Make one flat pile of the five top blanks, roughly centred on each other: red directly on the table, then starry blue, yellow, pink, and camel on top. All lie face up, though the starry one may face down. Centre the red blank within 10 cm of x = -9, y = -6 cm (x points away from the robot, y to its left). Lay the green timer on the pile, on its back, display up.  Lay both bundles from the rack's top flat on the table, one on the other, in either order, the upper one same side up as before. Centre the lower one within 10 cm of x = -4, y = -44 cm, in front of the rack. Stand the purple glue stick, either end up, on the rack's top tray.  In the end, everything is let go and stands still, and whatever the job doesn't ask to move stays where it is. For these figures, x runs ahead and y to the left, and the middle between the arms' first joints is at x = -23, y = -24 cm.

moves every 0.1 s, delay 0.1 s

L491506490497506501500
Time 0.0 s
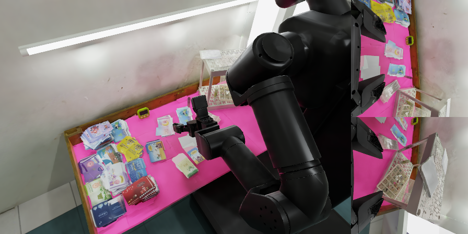C547 R606679466448558563578502563083e686608362 L511680413471558576593500536083e559609290

L482513480494512501500
L480513479494510502500e465490488
L480512480495510502500e465489490
L480514477494513502500
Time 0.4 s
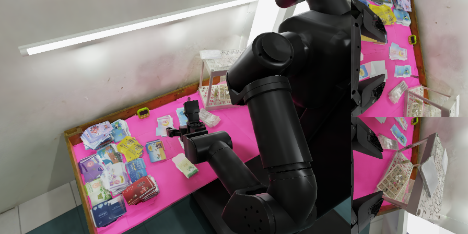C547 R606679466448558563578502563083e686608362 L506684407481562576597503522083e550607287

L480512479494510502500
L481512480495510502500
L479514478494513502500
L480513480494510502500
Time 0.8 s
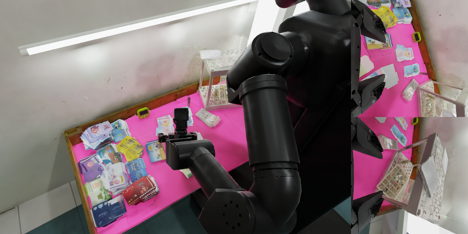C547 R606679466448558563578502563083e686608362 L498690397495569573600506502083e537602285

L480511481495510502500
L480514477494513501500
L480512480494510502500
L480512481495510502500
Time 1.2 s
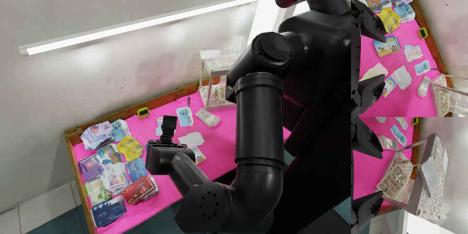C547 R606679466448558563578502563083e686608362 L491694390503573568599507487083e527599286

L480514478494513502500
L480512481494510502500
L481511482495511502500
L479513478494513502500
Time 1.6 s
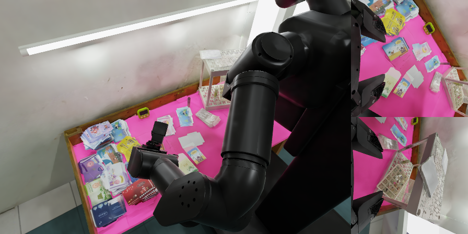C547 R606679466448558563578502563083e686608362 L484699382513578561595507471083e518597288

L481512481495510502500
L482512482495510502500
L480515478494513501500
L481511482495511501500
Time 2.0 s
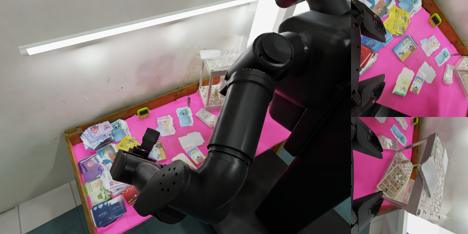C547 R606679466448558563578502563083e686608362 L476705372522583550587506452083e508596293

L481511482495510502500
L480514478494513502500
L482512482494511502500
L481511483495510502500
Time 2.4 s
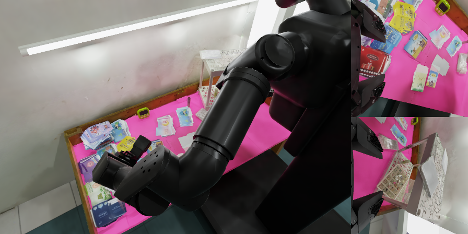C547 R606679466448558563578502563083e686608362 L468710364527588540579504438083e500597299

L482512481495511501500
L482512482495510501500
L489506493497506501500
L491505494498505501500
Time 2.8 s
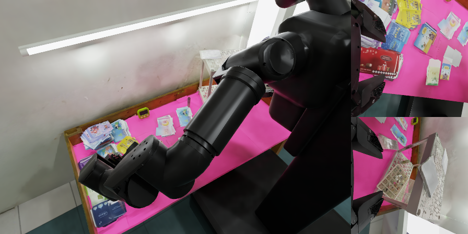C547 R606679466448558563578502563083e686608362 L463714358531590531570501429083e495599305

L491506491498506501500
L490506491497505501500
L493504495498503500500
L495504496499503500500
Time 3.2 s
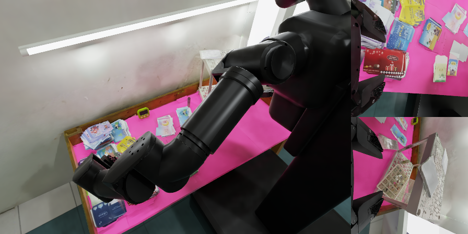C547 R606679466448558563578502563083e686608362 L460716354532591526565499424083e493602309

L496504496499503500500
L496504496499503500500
L495503496499502501500
L496503496499502501500
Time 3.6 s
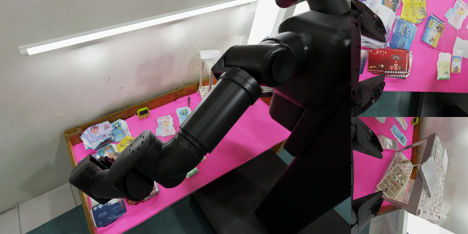C547 R606679466448558563578502563083e686608362 L458717352533592523562498421083e492604313

L498502498
hold
hold
hold
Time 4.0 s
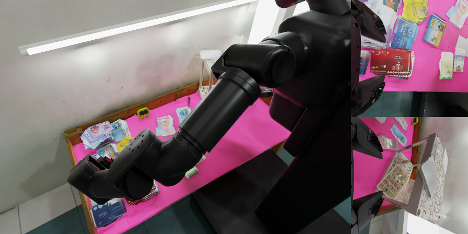C547 R606679466448558563578502563083e686608362 L456717352532592522560498420083e492605314

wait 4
L502502500
L505504499500501499500
L506505499
L505505500500501500500
L505504500
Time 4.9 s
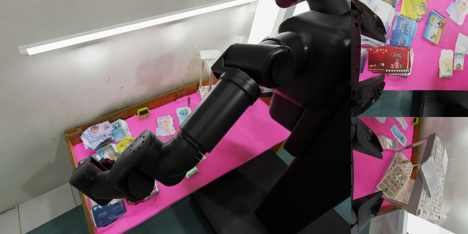C547 R606679466448558563578502563083e686608362 L459719351533592521559497420083e492606314

L506504500500501500500
L506505499499502500500
L505504500
L502505501
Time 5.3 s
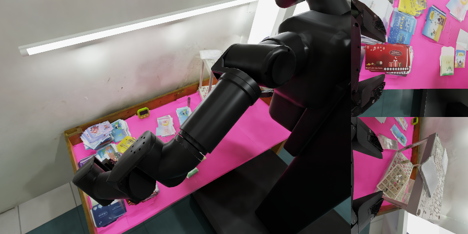C547 R606679466448558563578502563083e686608362 L461721351534592520558497418083e492607314

L501506500
L500507501
L499507502
L499504502
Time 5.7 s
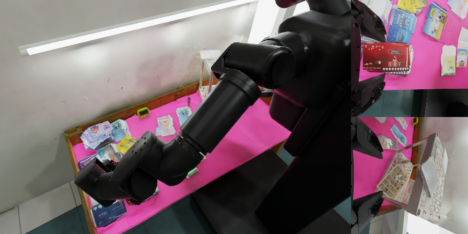C547 R606679466448558563578502563083e686608362 L461724351534592520557496418083e493609316

L499504501
L499506500
L500504501
L499502502
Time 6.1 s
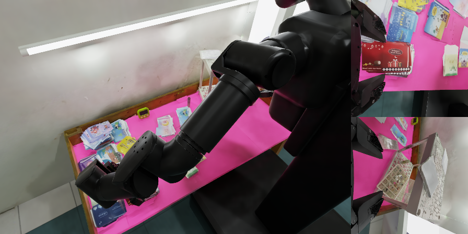C547 R606679466448558563578502563083e686608362 L461726350534592520557496418083e493611318

L499502501
hold
hold
hold
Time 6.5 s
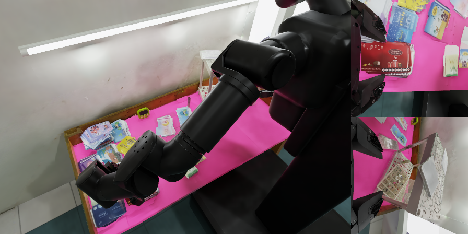C547 R606679466448558563578502563083e686608362 L461726351534592520558497418083e493611319

hold
L499500501500500500480
L500500501500500500480
L500500500500500500483
L500500499500500500492
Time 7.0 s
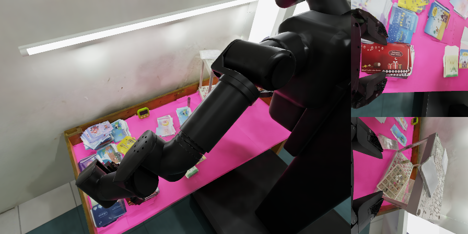C547 R606679466448558563578502563083e686608362 L461726351533592520558497418070e493611319

L500500499500500500493
L500500500500500500493
L500500500500500500493
hold
L500499500
L500493500
L500486500
L499489499
L499496499
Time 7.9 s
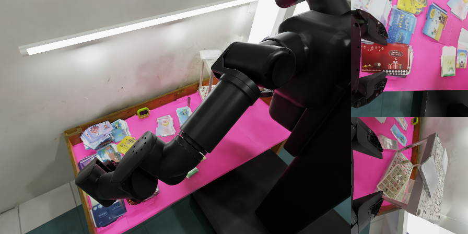C547 R606679466448558563578502563083e686608362 L461723351534592520558497418070e493609316

hold
L499499501
hold
L499499501500500500504
L498499501
L498499501501500500490
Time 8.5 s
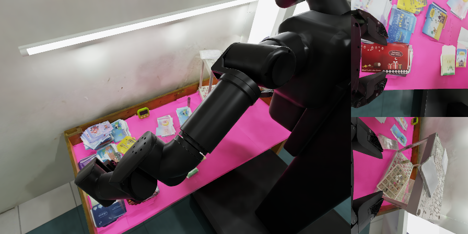C547 R606679466448558563578502563083e686608362 L461723351534592520557497418070e493608315

hold
L500500500500500500504
hold
L501500500500500500490
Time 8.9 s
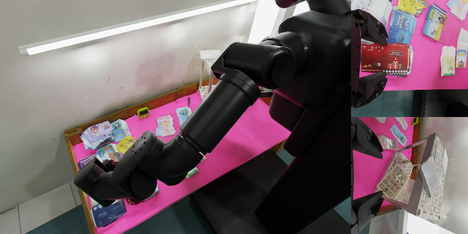C547 R606679466448558563578502563083e686608362 L461723351534592520557497418070e493608316

hold
L500500500500500500504
hold
L499500500500500500490
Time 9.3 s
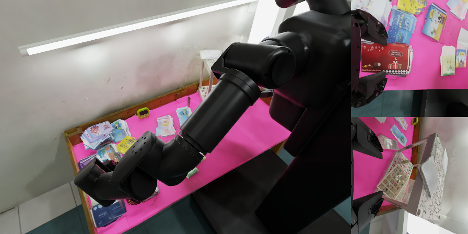C547 R606679466448558563578502563083e686608362 L461723351534592520557497418070e493608316

hold
L501500500500500500504
hold
L500500500500500500490
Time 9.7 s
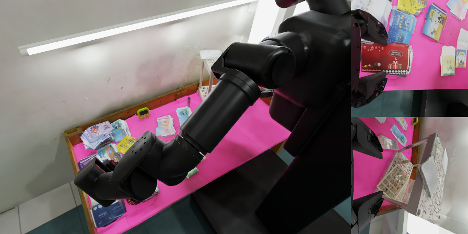C547 R606679466448558563578502563083e686608362 L461723351534592520557497418070e493607315

L514487507500499500490
L530475514500498500504
L540482512499499499500
L540496508498499499490
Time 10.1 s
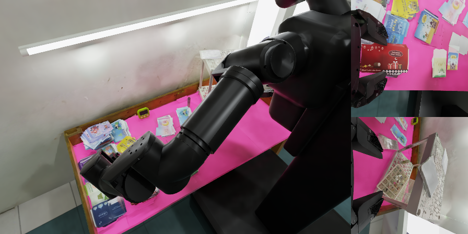C547 R606679466448558563578502563083e686608362 L469716357532592522560498420070e494599306

L538500510499497500490
L523499507500498500504
L523500507500498500500
L527500512500497501490
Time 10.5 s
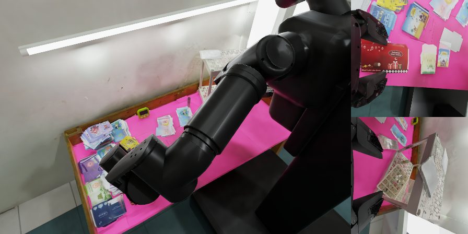C547 R606679466448558563578502563083e686608362 L480717360530593522563498423070e496594301

L537499515500497500490
L523500508500498500504
L523500509500498500500
L528500512500497500490
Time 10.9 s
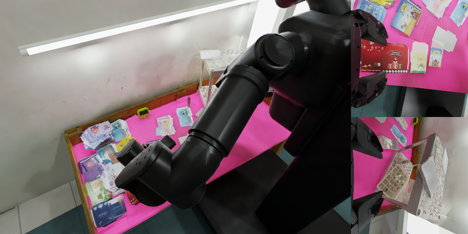C547 R606679466448558563578502563083e686608362 L490717365528593523567498425070e500595298

L537499515500497499490
L522500508500498500504
L523500509500499500500
L529500512500497501490
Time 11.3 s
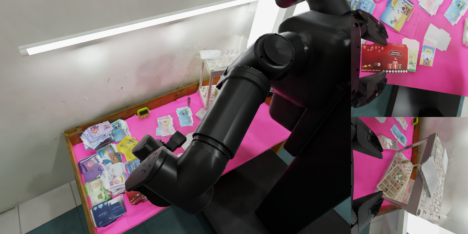C547 R606679466448558563578502563083e686608362 L500717369528593524569498428070e503596296

L537499517501497500490
L523499510500498500504
L522499510500498500500
L528500513500497501490
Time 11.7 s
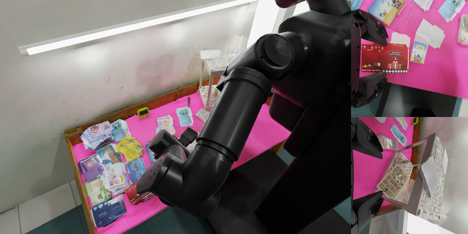C547 R606679466448558563578502563083e686608362 L510717373526593524572498430070e506599295

L537499517501497499490
L523498511501498499504
L522498511501498500500
L527500514500497501500
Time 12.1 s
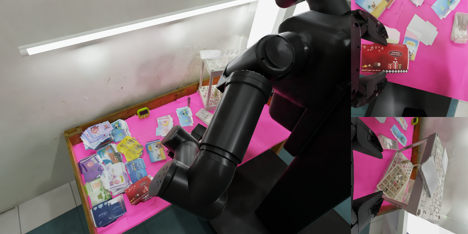C547 R606679466448558563578502563083e686608362 L521717378524594526575499434070e511604296

L537499517500497500490
L523498512
L523498512501498500504
L527499514500496501500
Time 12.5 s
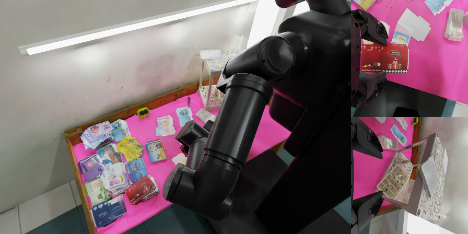C547 R606679466448558563578502563083e686608362 L531717383522594526578500437070e515611297

L538498517501496499490
L523498512
L522503511500498500504
L526508513500497501500
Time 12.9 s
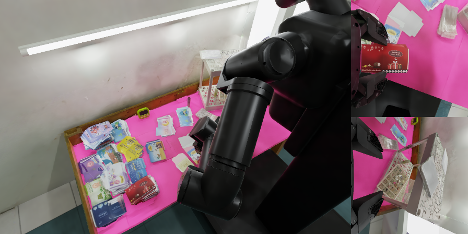C547 R606679466448558563578502563083e686608362 L541717387521594527580500440070e521616299

L531507514
L520513509500499500490
L511517506
L509517503500500500504
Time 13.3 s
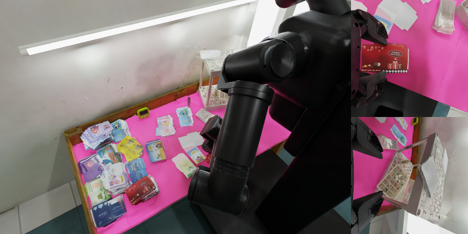C547 R606679466448558563578502563083e686608362 L551722391520594528581500442070e527622303

L506513503
L505511503
L504509503500500500490
L504507502
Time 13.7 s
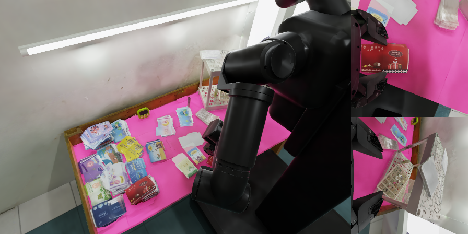C547 R606679466448558563578502563083e686608362 L553727392520594528581500442070e529625306

L504505502500500500504
L502506501
L501507501
L500504500500499500490
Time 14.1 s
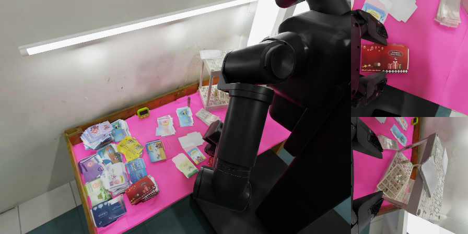C547 R606679466448558563578502563083e686608362 L554730393520594527581500442070e530626307

L501502501
L501502500500500500504
L501501500500500500514
L501500500500500500514
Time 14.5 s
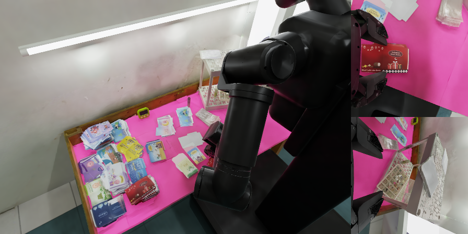C547 R606679466448558563578502563083e686608362 L554731393520594527581500442070e530627307

L500499500500500500511
L500499500500500500506
hold
hold
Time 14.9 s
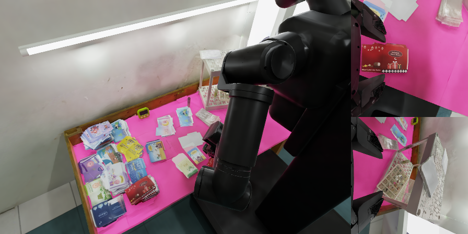C547 R606679466448558563578502563083e686608362 L554731393520594527581500442083e530626307

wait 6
L492480499
L483459498
L472464499501496500500
L468479497500492500500
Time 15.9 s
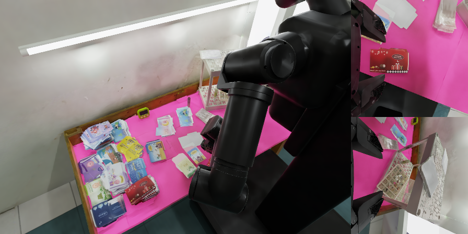C547 R606679466448558563578502563083e686608362 L549721393520594528582500443083e527623305

L472489495498492500500
L471494496498491500500
L466498496498489500500
L463500495498488501500
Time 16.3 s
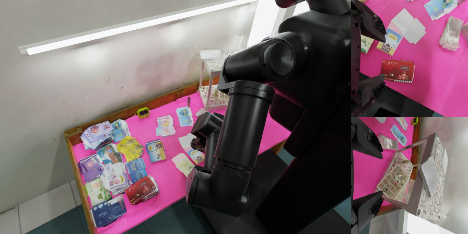C547 R606679466448558563578502563083e686608362 L537717391516595528588498453083e526620302

L477501497499492501500
L477501496499492500500
L470501496498489499500
L462501495498488500500
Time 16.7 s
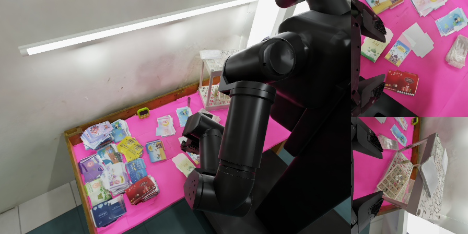C547 R606679466448558563578502563083e686608362 L526717389512595527594498465083e527620301

L476500498499492500500
L475500498499492501500
L470501497498490500500
L462500496498488500500
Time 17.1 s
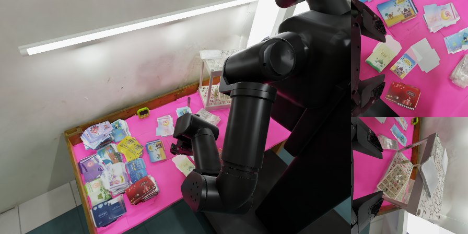C547 R606679466448558563578502563083e686608362 L512717387508596526598497480083e528621302

L476500499499492500500
L476500499499492500500
L470500497499490500500
L461500496499488501500
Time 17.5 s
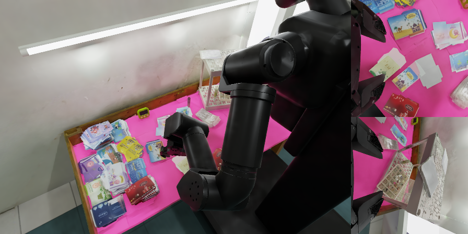C547 R606679466448558563578502563083e686608362 L502717386505597525600497491083e527623304

L477500498499492500500
L477500499499492500500
L470500498499490500500
L462500497498488500500
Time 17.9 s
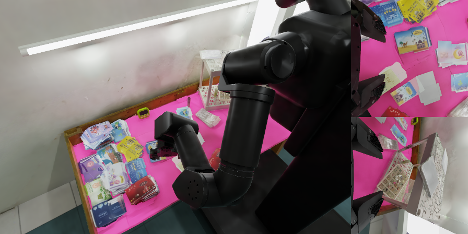C547 R606679466448558563578502563083e686608362 L491717384502597523600497504083e525625307

L477500499499492500500
L476499499499492500500
L470501496499490500500
L462499497499488501500
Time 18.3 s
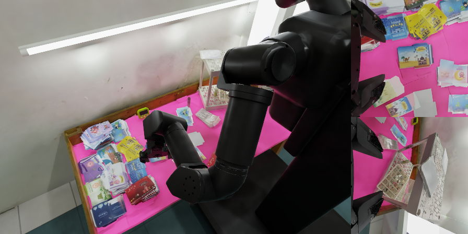C547 R606679466448558563578502563083e686608362 L477717382498598520598498519083e522628313

L476499499499492500500
L476501500499492500500
L470505497498490500500
L467504497499489500500
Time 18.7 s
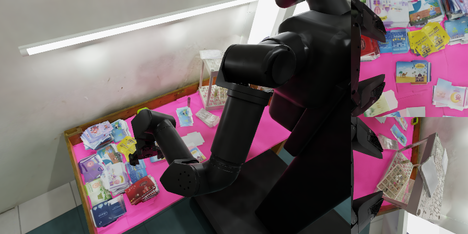C547 R606679466448558563578502563083e686608362 L468718381496598517595499530083e519629317

L479501500500493500500
L487507500
L490514500
L492515499
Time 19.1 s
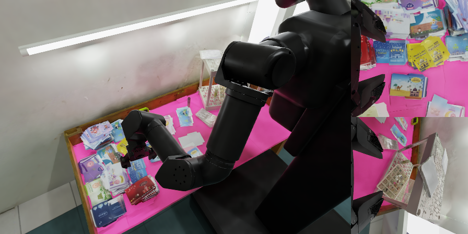C547 R606679466448558563578502563083e686608362 L459720380494598516593499538083e516630322

L494511501
L496509501
L497508501
L497507501
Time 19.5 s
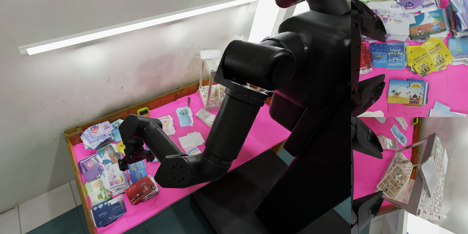C547 R606679466448558563578502563083e686608362 L456725380494599516593499538083e515631324

L497507501
L497507501
L497506501
L499503501
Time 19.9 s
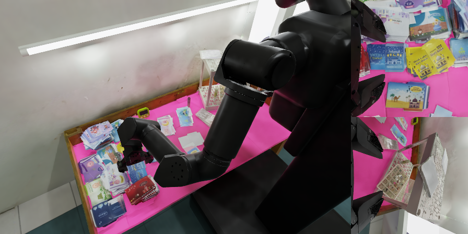C547 R606679466448558563578502563083e686608362 L455727379494599516593499538083e514631325

hold
hold
hold
L502503502
L504505503
